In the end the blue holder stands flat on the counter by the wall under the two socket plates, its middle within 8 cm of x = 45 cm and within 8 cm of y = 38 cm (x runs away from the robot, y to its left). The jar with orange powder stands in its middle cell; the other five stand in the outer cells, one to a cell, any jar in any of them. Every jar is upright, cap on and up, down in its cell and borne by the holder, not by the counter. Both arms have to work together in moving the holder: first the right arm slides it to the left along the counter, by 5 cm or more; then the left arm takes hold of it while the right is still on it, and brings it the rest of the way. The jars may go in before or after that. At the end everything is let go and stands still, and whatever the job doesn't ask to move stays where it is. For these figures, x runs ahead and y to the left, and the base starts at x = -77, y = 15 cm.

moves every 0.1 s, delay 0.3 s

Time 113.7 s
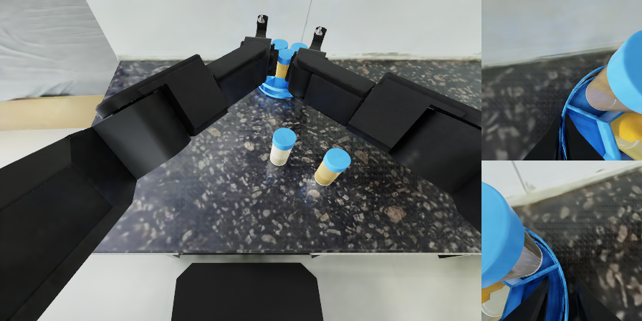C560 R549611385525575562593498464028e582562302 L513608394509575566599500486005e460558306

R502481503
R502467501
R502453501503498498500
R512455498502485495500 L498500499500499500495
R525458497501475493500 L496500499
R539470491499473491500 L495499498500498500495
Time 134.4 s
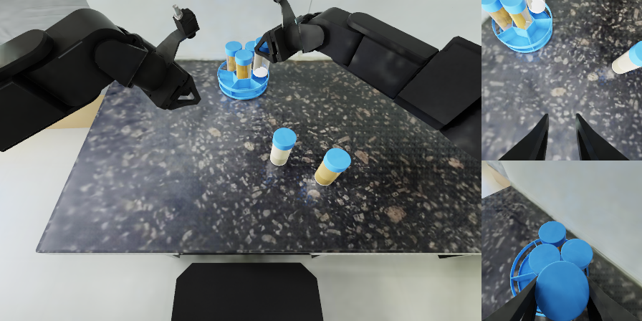C560 R514585385438555556569503573047e596550301 L477577332543582537566500425029e388547276

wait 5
R501501500
hold
R501502500499500499490
R501503500
R500503500
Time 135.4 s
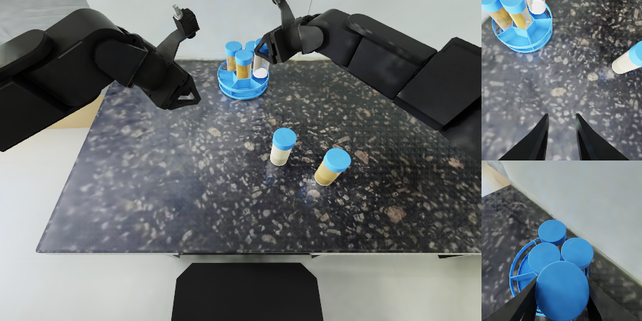C560 R513585385438556556569503573047e596550301 L477577332543582537566500425029e388547276

R500502500
R500503500
R501504500
R500507499
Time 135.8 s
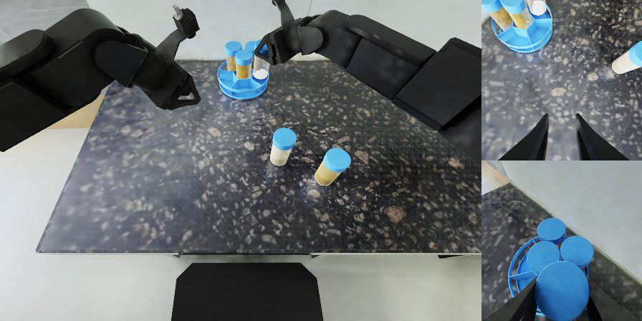C560 R514586385439556555569503573047e595551301 L477577332543582537566500425029e388547276

R501510499
R500513499
R499515500
R499515500
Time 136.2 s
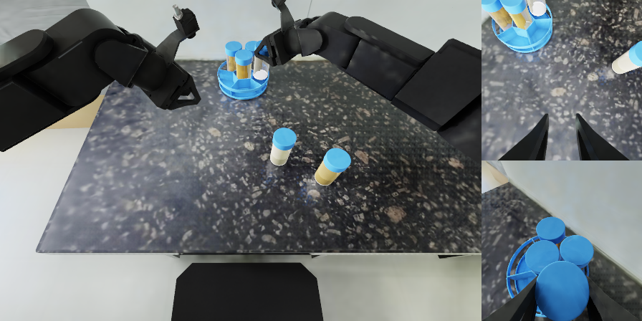C560 R514588385439556555569503573047e595551301 L477577332543582537566500425029e388547276

R500515499
R501511499
R502508500
R501504500
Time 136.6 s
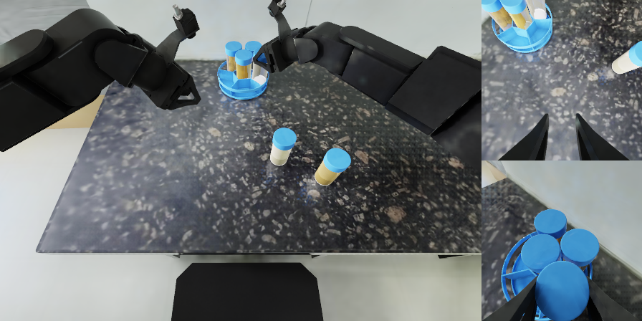C560 R513593385438556555568503573046e594553301 L477577332543582537566500425029e388547276

R500502499
hold
hold
hold
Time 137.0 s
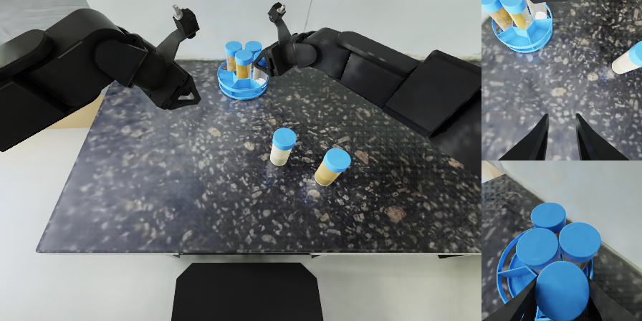C560 R513595385439556555569503573046e593553301 L477577332543582537566500425029e388547276

R500501499500500500514 L504498499500501500540
R499501499500500500511 L509496498500501500540
R500501499500500500510 L519496495501500500537
L531496491501501500518
R501495498 L546498483500504500507
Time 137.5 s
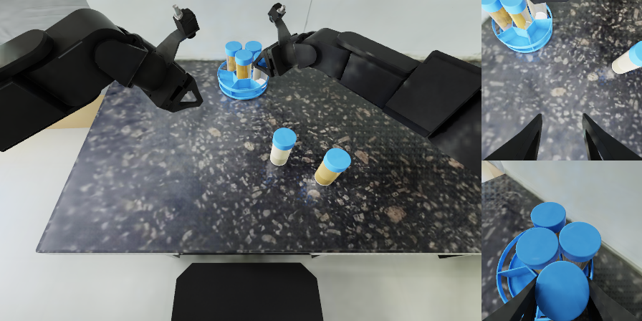C560 R513595385439557555569503573055e593553301 L477577331543583537566499425062e390548278

R503490496 L551499483501503500500
R510478492 L557498481501503499500
R516467490 L557498481501503499500
R538466484501503500500 L555498482502504499500e548499533
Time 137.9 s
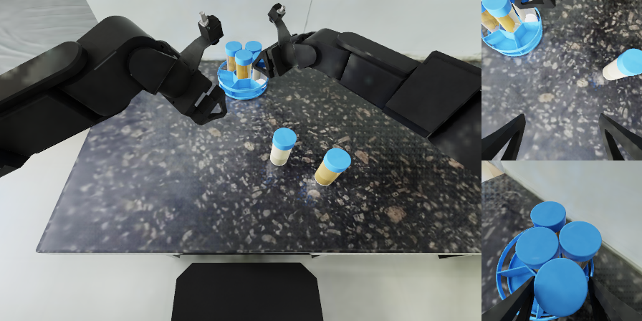C560 R513595384439557555569503573056e595553300 L491579327541583537567500426079e399552285

R550469477500504499500 L553499482502503500500e549493532
R557472471500504499500 L540498488502503501500
R557480467499505499500e549497460 L534500489501503500500
R555483464498504498500e546497458 L517506499
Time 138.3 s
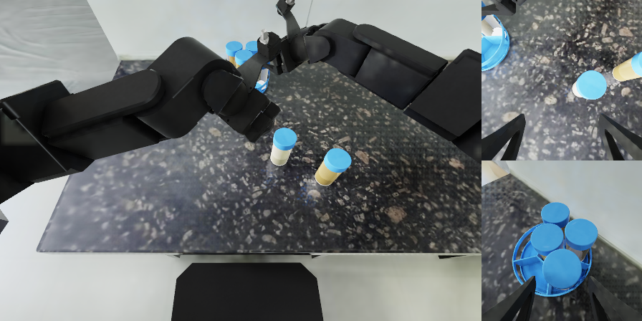C560 R522585377441559555570503571056e605551295 L512580320542583538567500426079e416557296

R554480465499504498500 L509511503e509491508
R551478471500504498500 L504512506e503488507
R548480473500504498500 L501508507
R538486478500504499500 L500503509
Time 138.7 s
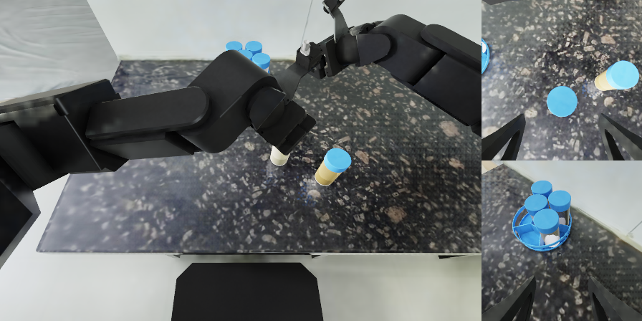C560 R544581364447564556574503567056e622549281 L522582316545582536565498424079e426556301

R530488482500503499500 L500502508
R521490488 L500502507
R518491491 L500501505e501490504
R513494495 L500501505e501490504
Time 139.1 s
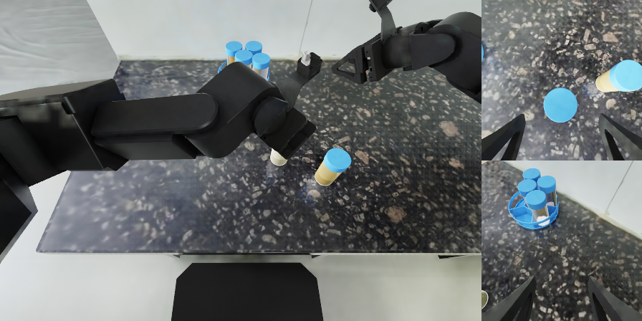C560 R558577356450565557577503564056e632544270 L522584317544582537565500424079e427555302

R509494498 L499498506
R505494499 L499497507
R505493499 L499497506
R505493499 L499497507
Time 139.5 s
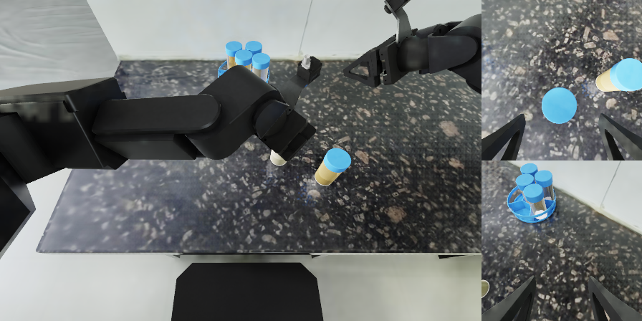C560 R561577354451566557577502563056e635542267 L522586316544583536564499424079e427554303

R506494500 L499497506
R506494500 L499497507
R506494500 L499497506
R506494500 L499497507
R506494500 L499497506
R506494500 L499497506
R506495500 L499497506
R504497500 L499497506
L499497506
L499497506
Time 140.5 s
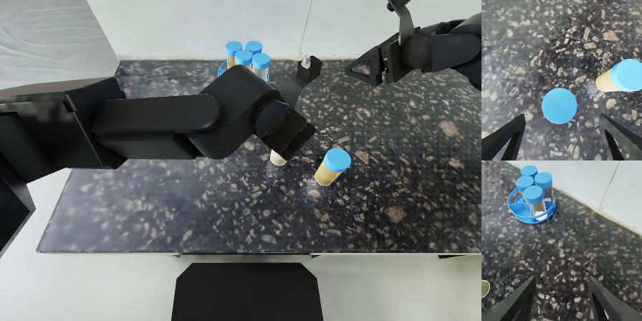C560 R562575354451565558578502563056e635542266 L522585316544583536564499424079e427554303

L499498506
L499499504
L499500502
hold
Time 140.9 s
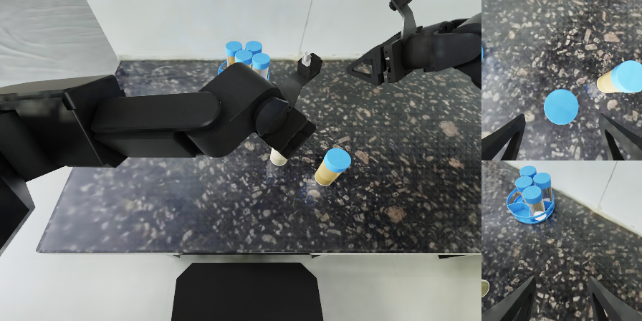C560 R562575354451565558578502563056e636541266 L522585317543582537565500424079e427553303

hold
L502505502
L503511503
L505520503
L506526501
L506527498
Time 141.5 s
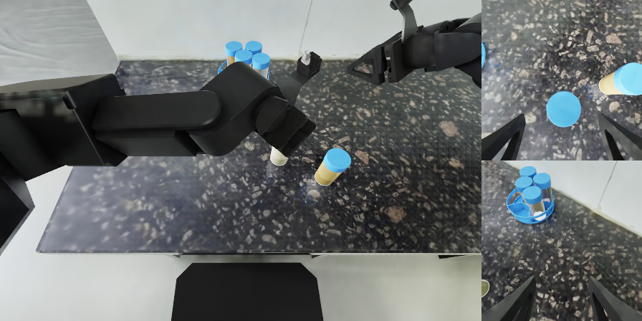C560 R563575354451565558578502563056e636541266 L522586319543582538565501424079e427554303

L505522498
L504514500
L503512499
L503510497
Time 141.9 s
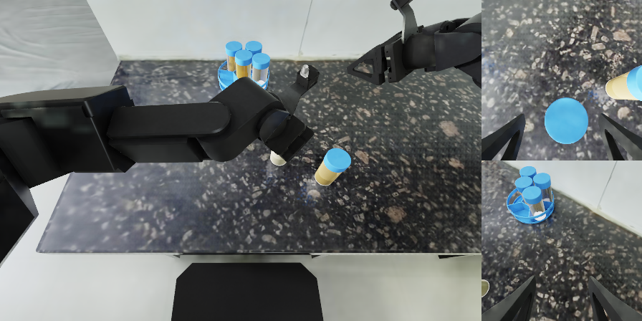C560 R563575354451565558578502563056e636541266 L524593320543582538565501424079e428556302

L503509496
L503507496
L503506496
L503505496
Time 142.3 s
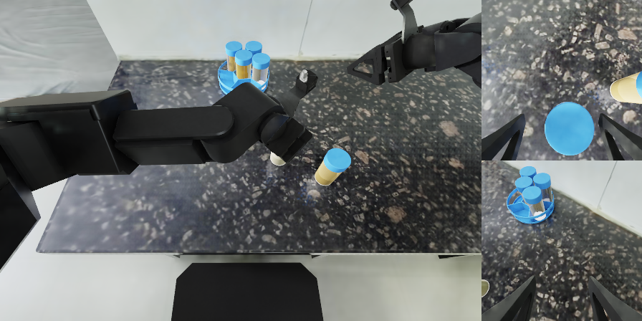C560 R563575354451565558578502563056e636541266 L524595321543582538566501424079e429557302

L502505496
L502505495
L502505496
L502505495
L502505496
L502505495
L502505496
L502505496
L502505496
L502505496
L502505495
L502504496
L502502497
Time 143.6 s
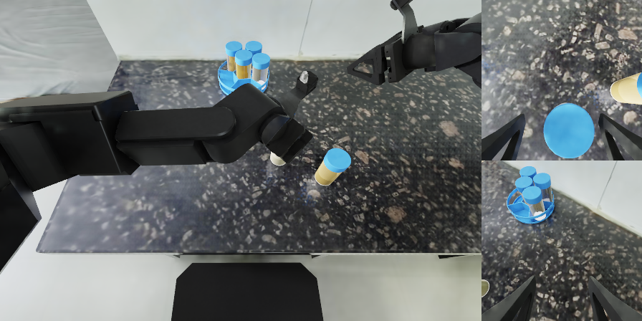C560 R563575354451565558578502563056e636541266 L524596321543582538566501424079e429558301

L501502498
L501502498
L501502498
hold
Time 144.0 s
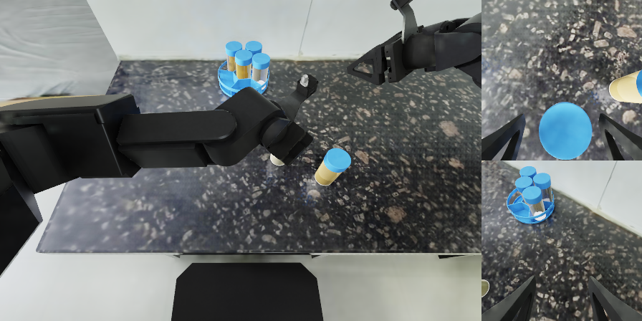C560 R563575354451565558578502563056e636541266 L525597320543582538565501424079e429559301

hold
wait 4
L500500500500500500460
L500499500500500500460
L500499500500500500460
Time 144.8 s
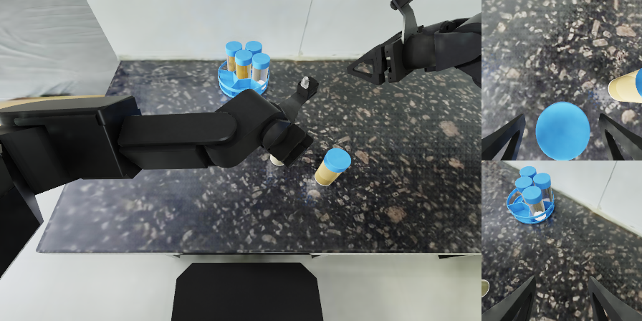C560 R563575354451565558578502563056e636541266 L525597320543582537565501424079e430559301

L500499500500500500460
L500499500500500500460
L500499500500500500460
hold
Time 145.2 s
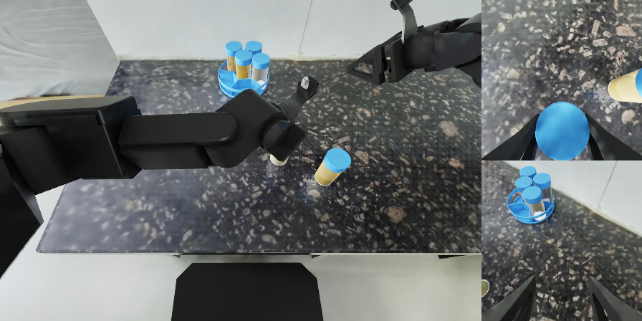C560 R563575354451565558578502563056e636541266 L525597320543582537565501424046e430559301

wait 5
L500496500
L500492500
L499480502
L498470504
L489465523502500498490
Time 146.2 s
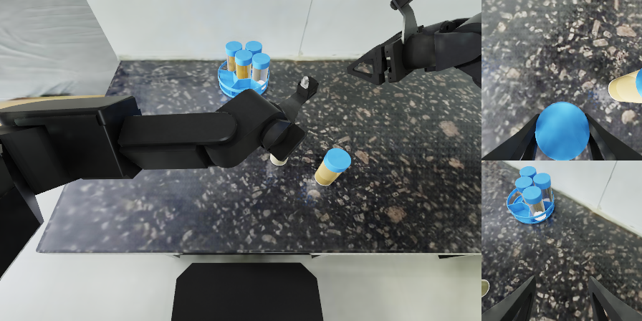C560 R563575354451565558578502563056e636541266 L525597320542583537566500425046e430558301

L480468539502498498490
L465475556502494499490
L459480565502492500490
L458480566503491500490e474484494
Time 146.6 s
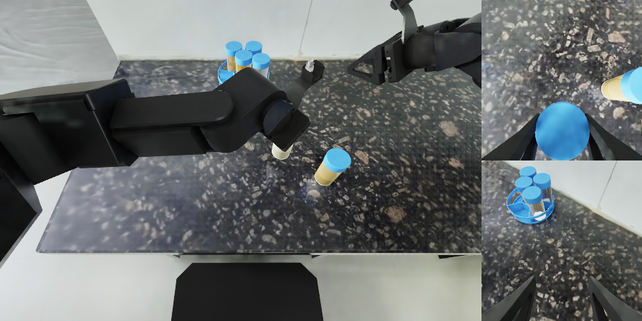C560 R563575354451565558578502563056e636541266 L524587323544583535563499422046e427553302

L460479564502492500490e480486495
L461480563501492499490
L458479564501492500490
L457478564501492500490
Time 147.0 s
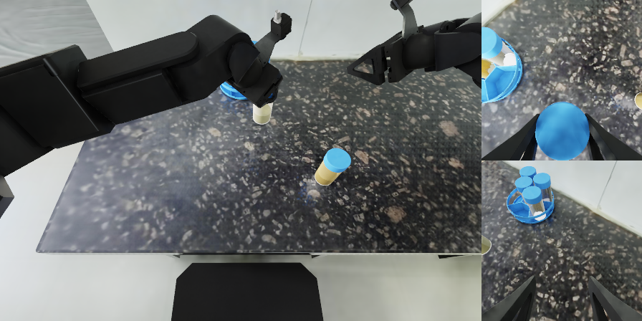C560 R563575354451565558578502563056e636541266 L511581345543582538567499426046e418547301

L456478565502492499490
L461482556501492499490
L464486547501492500490
L477497530501495500490e502498501
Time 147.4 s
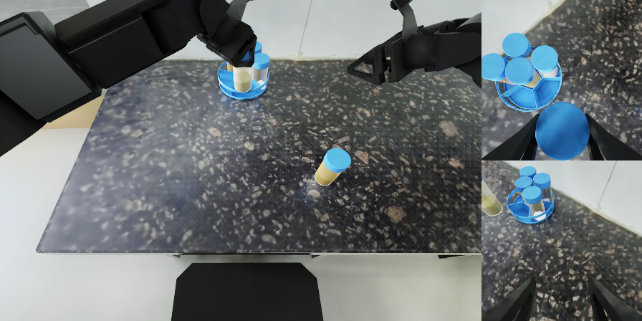C560 R563575354451565558578502563056e636541266 L499575366542581540570499428046e415541302

L485506518500496499490e502506499
L496511507
L500517500
L500512499
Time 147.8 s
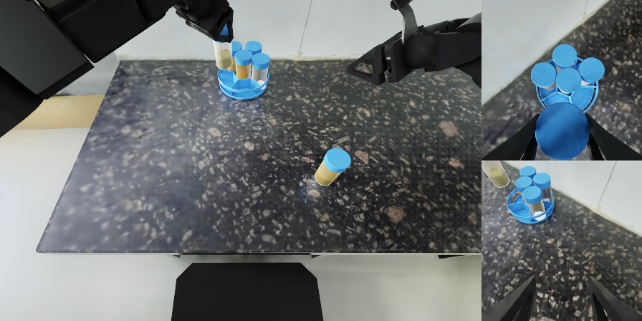C560 R563575354451565558578502563056e636541266 L489573380539580545575501434046e415538302

L498507501
L498504501
L498503501
L499502500
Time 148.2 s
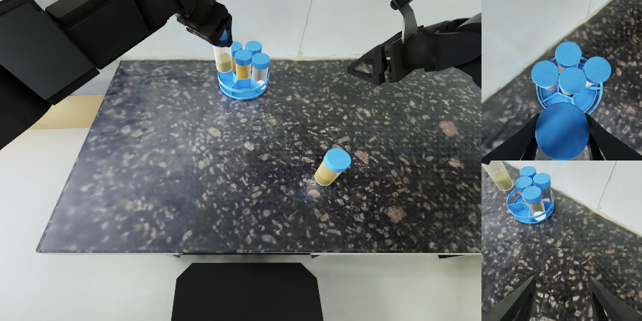C560 R563575354451565558578502563056e636541266 L489577380540580544575499434046e416540302

L499502500
hold
hold
hold
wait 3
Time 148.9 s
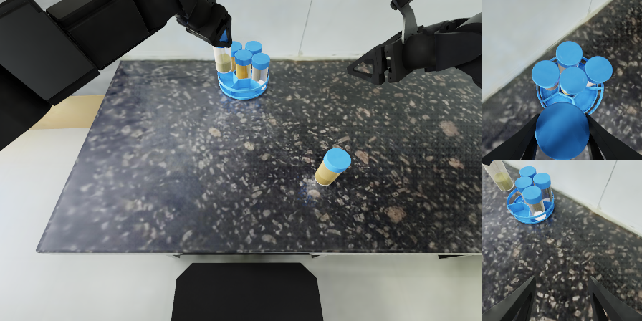C560 R563575354451565558578502563056e636541266 L489578380540581544575499434046e416540302

hold
L501502503
L503503505
L505508506
L507511506
L503513503
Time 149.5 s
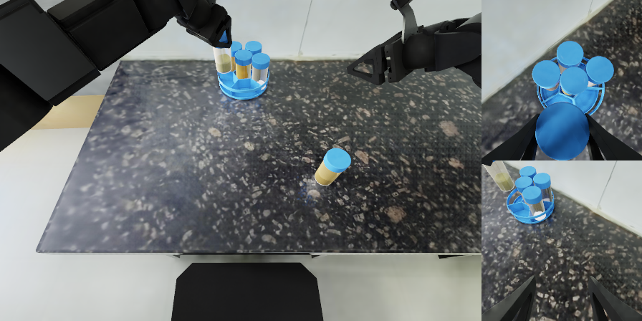C560 R563575354451565558578502563056e636541266 L489579381540581544575499434046e417541302

L500513501
L499510500
L500506500
L501503500
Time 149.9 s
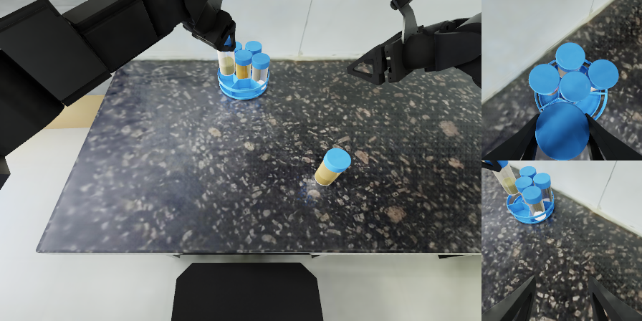C560 R563575354451565558578502563056e636541266 L491583382540580544575499434046e419542303

L502503500
L501502500
hold
hold
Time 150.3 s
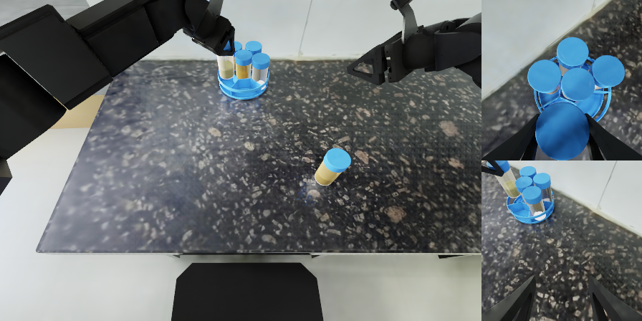C560 R563575354451565558578502563056e636541266 L491585382540580544575499434046e419543303

hold
L501501499
L501502499
L501503499
L501503499
L501503500
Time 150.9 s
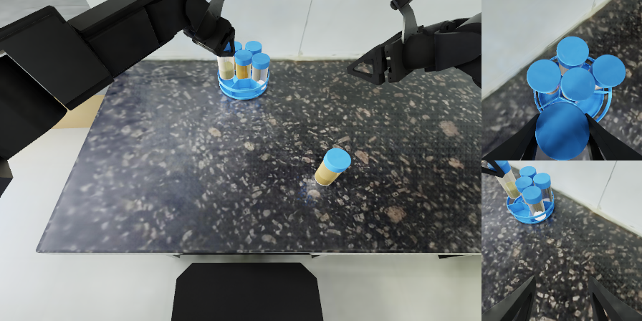C560 R563575354451565558578502563056e636541266 L491585382540581544575499434046e419543303

L501503500
L500503500
L500503500
L500506500
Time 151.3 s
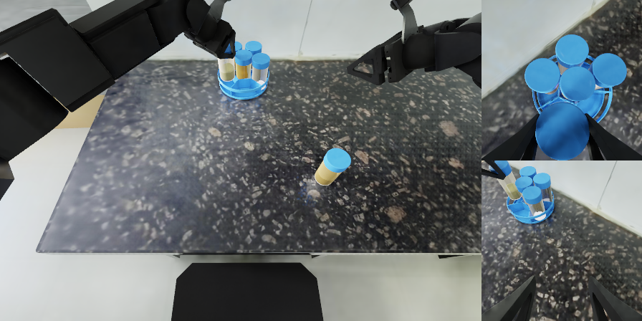C560 R563575354451565558578502563056e636541266 L491587382540580544575499434046e419544303

L500508500
L500512500
L501514500
L501514500
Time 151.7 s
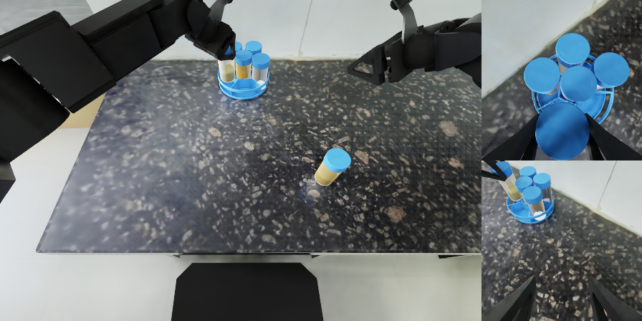C560 R563575354451565558578502563056e636541266 L491588382540580544575499434046e420544303

L501513500
L500509500
L499506500
L500502500
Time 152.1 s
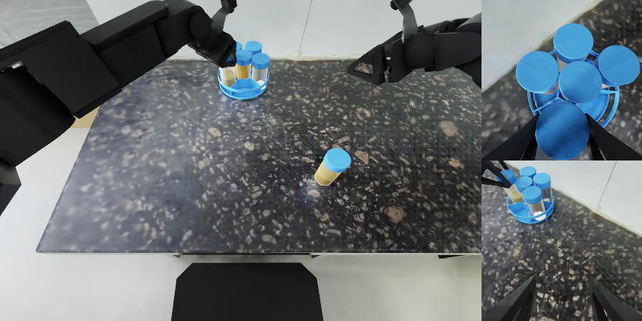C560 R563575354451565558578502563056e636541266 L492594382540580544575499434046e421546303

hold
hold
hold
L500500500501500500514
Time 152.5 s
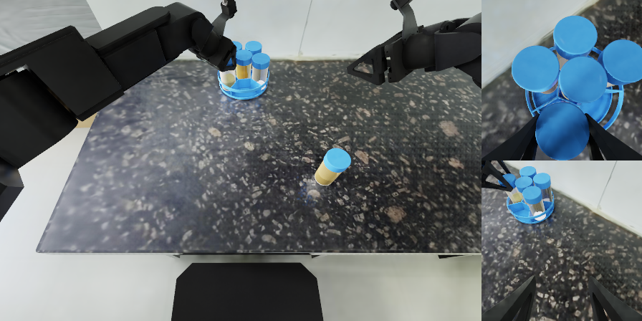C560 R563575354451565558578502563056e636541266 L492595382540581544575499434046e421547303

L500500500501500500511
L500501499500501499510
hold
L498501499
L498501500
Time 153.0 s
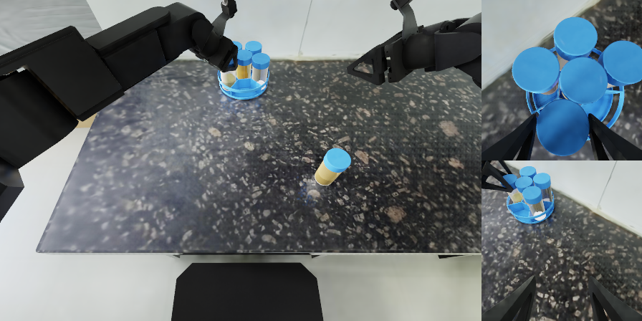C560 R563575354451565558578502563056e636541266 L492595382540580545575500433056e421547303

L498501500
L498501500
L498501499
L497495498
L496490497
L496476493
L495463491
